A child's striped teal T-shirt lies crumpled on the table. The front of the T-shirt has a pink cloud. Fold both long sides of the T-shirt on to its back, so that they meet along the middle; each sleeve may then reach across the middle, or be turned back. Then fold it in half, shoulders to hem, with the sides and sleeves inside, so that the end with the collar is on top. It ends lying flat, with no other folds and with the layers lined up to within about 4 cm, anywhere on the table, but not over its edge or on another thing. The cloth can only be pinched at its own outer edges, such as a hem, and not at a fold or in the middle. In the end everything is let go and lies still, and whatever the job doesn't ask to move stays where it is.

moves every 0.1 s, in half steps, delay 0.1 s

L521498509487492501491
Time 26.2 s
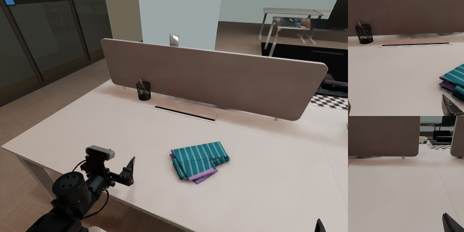C538 R598610290530503595595502470087 L461614346533508594594500467087

L541494518474482499491
L542478525474472495485
L537472529477466492489
L541484527474468493484
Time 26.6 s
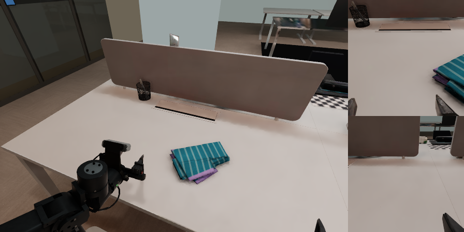C538 R598610290530503595595502470087 L469615348526526593596499474073

L542490525470470494489
L541498523468470495484
L540504521468472495489
L540508519467472498485
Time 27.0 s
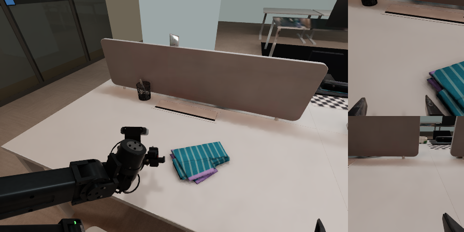C538 R598610290530503595595502470087 L479614353511544589599494491053

L541510518467472498490
L541512516467472498485
L539514517468472500490
L540518515466472500494
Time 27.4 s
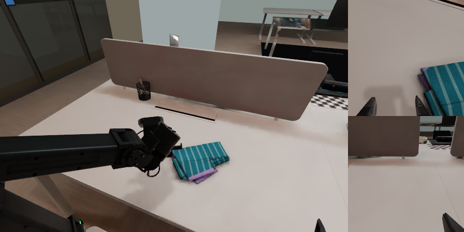C538 R598610290530503595595502470087 L489616357497562579599493508035

L542520514466474500500
L537520512468476500500
L529518508472478500500
L521514505477482500500
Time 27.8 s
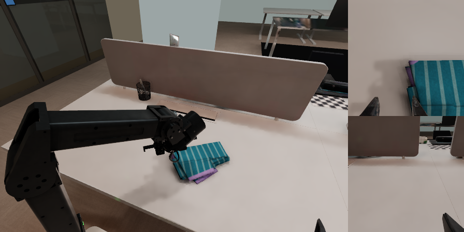C538 R598610290530503595595502470087 L499619361487576563597496524032

L506508500486488501500
L504506500488490502500
L505504502490490502500
L507506502490492502500
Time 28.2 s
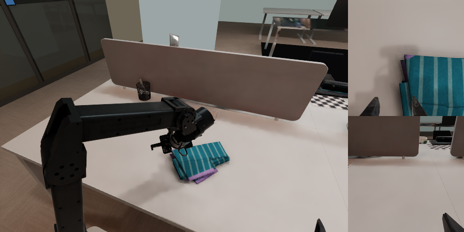C538 R598610290530503595595502470087 L503621362483582554595499532032

L504504500490492502500
L505502502490492502500
L505502502491492504500
L504504500491494504500
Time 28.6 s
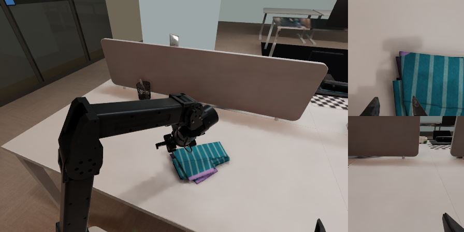C538 R598610290530503595595502470087 L506623363481586548593501536032

L499502498493494503500
L494500496
L490496497
L491496499
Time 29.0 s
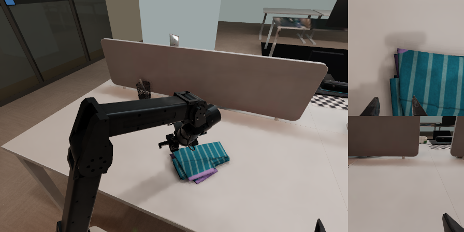C538 R598610290530503595595502470087 L507624363480587545593502538032

L493496498
L493496498
L495498498
L496498500
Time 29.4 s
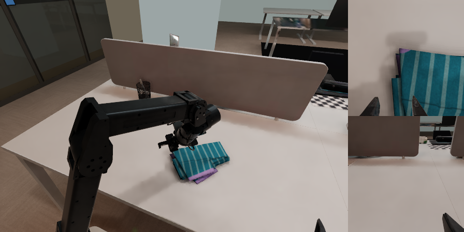C538 R598610290530503595595502470087 L506623363479587544592503538032

hold
hold
L496524512
L493544522
L494550528
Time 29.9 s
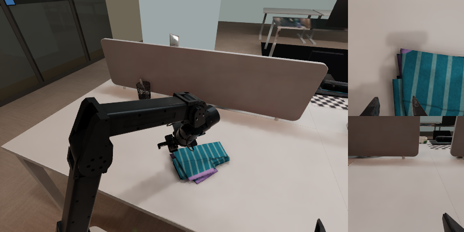C538 R598610290530503595595502470087 L505626363478587544592503539032

L501532519
L503526514
L502526512
L501528513502504499500
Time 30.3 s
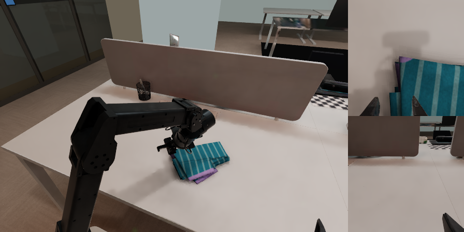C538 R598610290530503595595502470087 L504632367478587544592503540032

L501524513
L502520510
L502516510
L501518508
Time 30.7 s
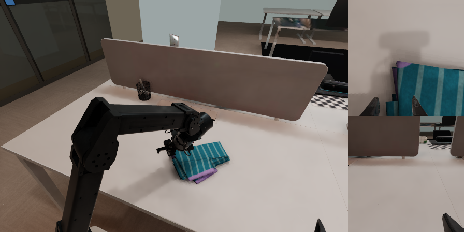C538 R598610290530503595595502470087 L504636368479587545592502539032

L501518508
L500518506
L501512504
L503506501
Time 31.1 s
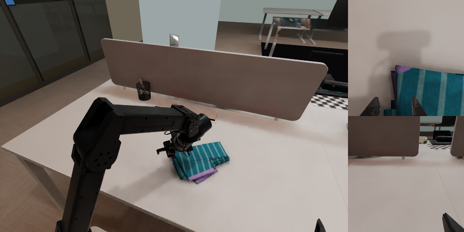C538 R598610290530503595595502470087 L504638370479587545592502539032

L504504500
L503504501
L503504501
L503504501
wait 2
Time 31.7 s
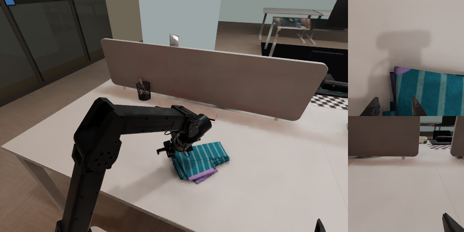C538 R598610290530503595595502470087 L504639370479586546592502538032

hold
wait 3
L499506503
L500512504
L498514507
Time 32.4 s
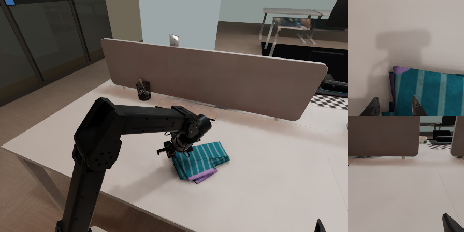C538 R598610290530503595595502470087 L504640370479587545592502538032

L498512507
L499512509
L499512509
L500508504
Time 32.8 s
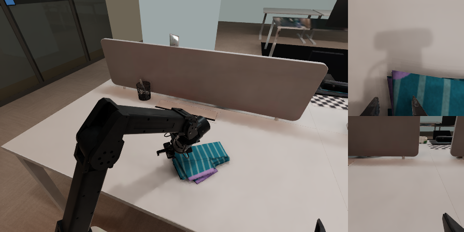C538 R598610290530503595595502470087 L503642371479587545592502538032

L499504503
hold
L500500500498500501469
L500500500498500501469
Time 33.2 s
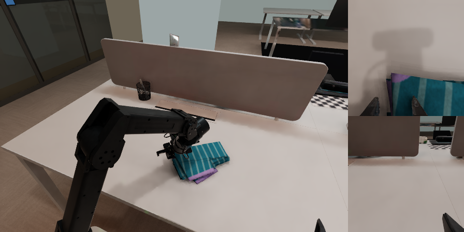C538 R598610290530503595595502470087 L503643372479587545592502538025

L500498500500500500483
L500498500500500500489
L500498500500500500489
L500498500500500500489
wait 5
L513452506496506500490
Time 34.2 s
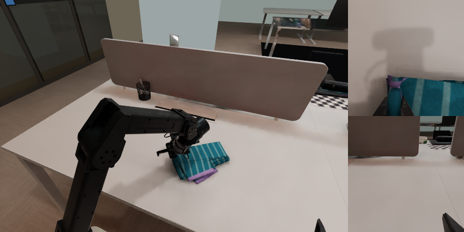C538 R598610290530503595595502470087 L503644372479587545592503538012

L525406510489514500490
L526400507485524506490
L519424495479530517490
L512464487477536524490
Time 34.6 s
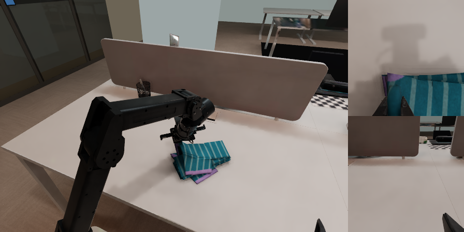C538 R598610290530503595595502470087 L509627375484589543596504529012

L507482484479538523490
L507494484483542522490
L510496487486542518490
L511496489488544518490
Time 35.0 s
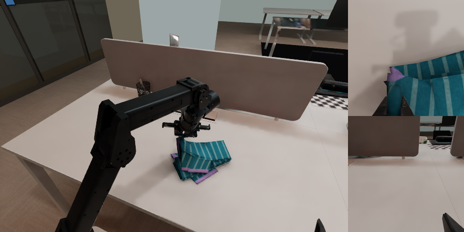C538 R598610290530503595595502470087 L511622373482591536598519501012

L510498492489544517490
L508500493492544518490
L510500492494544517490
L510500494494544517490
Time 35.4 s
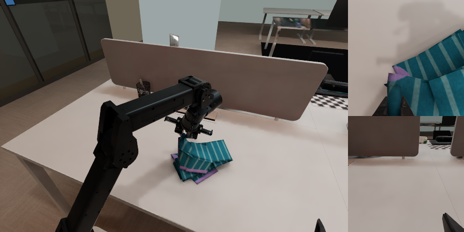C538 R598610290530503595595502470087 L512621372482592536594527477012

L509498496496544517490
L507496497498544516490
L510496498500544517490
L510490498504546516490
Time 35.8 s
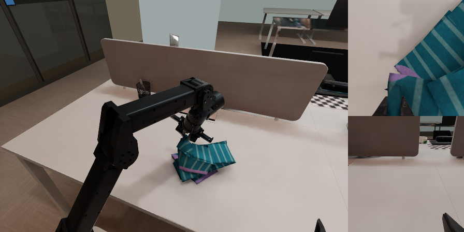C538 R598610290530503595595502470087 L514621371483591537581534452012

L510488498506546515490
L511486500508544516490
L513484501510542515490
L513484499514540518490
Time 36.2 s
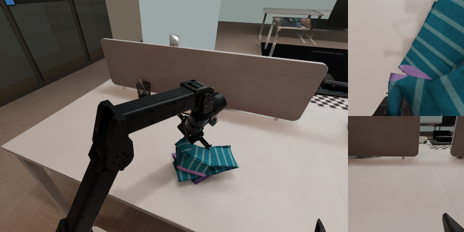C538 R598610290530503595595502470087 L515620370485589542561542432012

L513482499517538521490
L513474501521536522490
L513468501523534521490
L513450501527532520490
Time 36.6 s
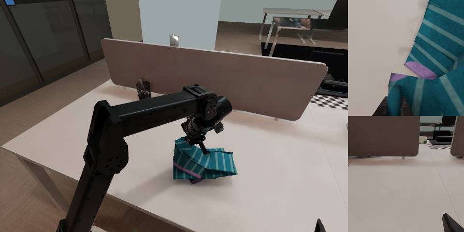C538 R598610290530503595595502470087 L517618369486583553536555425012

L513438501528532521490
L513420501529532521490
L513408501529532521490
L515392501531530520490
